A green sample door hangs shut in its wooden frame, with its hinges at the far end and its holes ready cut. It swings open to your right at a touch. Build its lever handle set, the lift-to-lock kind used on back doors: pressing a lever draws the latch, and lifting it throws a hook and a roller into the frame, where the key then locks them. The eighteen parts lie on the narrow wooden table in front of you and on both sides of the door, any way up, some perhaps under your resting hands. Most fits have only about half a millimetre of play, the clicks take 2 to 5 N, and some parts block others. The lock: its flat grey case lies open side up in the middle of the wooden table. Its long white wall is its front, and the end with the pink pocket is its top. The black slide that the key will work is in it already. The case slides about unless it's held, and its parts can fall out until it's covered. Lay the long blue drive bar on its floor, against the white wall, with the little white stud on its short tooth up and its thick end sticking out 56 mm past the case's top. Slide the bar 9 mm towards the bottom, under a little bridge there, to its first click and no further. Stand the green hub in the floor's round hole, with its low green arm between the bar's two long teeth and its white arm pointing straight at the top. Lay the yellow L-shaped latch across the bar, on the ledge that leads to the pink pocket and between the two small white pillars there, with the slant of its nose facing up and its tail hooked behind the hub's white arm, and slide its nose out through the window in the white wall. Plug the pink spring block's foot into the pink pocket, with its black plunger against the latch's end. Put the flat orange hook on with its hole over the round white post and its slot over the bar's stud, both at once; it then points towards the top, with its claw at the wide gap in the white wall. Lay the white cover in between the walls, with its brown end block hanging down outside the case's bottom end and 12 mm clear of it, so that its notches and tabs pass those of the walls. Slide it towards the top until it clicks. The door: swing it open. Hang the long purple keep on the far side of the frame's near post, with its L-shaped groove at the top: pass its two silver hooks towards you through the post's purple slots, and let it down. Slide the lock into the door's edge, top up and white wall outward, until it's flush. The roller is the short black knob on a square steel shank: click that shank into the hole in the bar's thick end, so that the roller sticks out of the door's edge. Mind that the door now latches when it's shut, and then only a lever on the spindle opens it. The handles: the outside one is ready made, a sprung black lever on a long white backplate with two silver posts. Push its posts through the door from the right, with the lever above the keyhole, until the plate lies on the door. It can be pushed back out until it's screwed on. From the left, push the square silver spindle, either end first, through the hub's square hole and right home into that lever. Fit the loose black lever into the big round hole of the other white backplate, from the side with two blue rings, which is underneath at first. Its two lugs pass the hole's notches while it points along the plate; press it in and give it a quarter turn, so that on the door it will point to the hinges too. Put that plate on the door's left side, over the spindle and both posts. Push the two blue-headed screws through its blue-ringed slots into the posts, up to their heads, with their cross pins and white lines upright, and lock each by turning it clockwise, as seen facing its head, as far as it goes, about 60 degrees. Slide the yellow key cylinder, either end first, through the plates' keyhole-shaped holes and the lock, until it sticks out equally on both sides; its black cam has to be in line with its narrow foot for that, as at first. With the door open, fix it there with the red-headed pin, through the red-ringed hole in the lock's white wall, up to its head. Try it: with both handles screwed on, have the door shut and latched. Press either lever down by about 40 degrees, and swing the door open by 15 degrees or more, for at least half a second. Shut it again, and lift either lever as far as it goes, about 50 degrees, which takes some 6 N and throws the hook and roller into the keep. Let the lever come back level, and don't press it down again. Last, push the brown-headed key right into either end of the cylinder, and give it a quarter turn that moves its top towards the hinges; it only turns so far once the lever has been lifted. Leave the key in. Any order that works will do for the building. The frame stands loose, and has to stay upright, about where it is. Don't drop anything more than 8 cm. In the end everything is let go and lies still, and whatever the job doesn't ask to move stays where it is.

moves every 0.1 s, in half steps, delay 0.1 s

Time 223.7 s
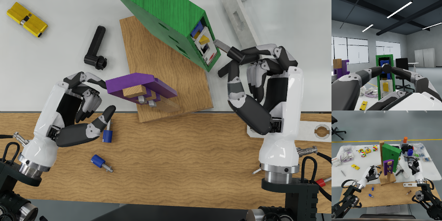C577 R495636281435456561566506575013e535648172 L444650271597488521479503598026e359648184

R487500511e480510506
R489500509500500498492e478510502
R489502507
R491502507
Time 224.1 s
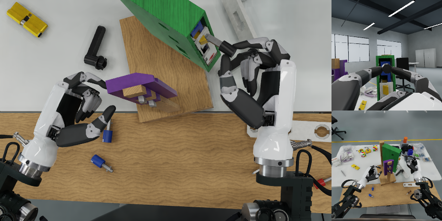C577 R492636283434456561566505575013e533649174 L444650271597488521479503598026e359648184

R491500509
R491502509500500498492
R494500505
hold
